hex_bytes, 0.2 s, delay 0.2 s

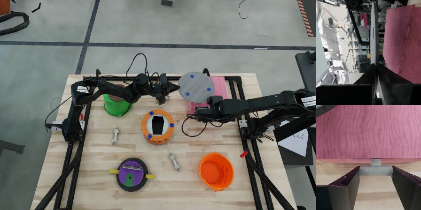R 257 814 352, 2 87 49, 100 0 -3, 40. L 87 740 457, 100 1 7, -1 100 0, 4. Camera 919, -2 90 44, 100 2 0

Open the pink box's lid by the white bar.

800800800800800800FFF80B7AC7747FF81B7FDFFF
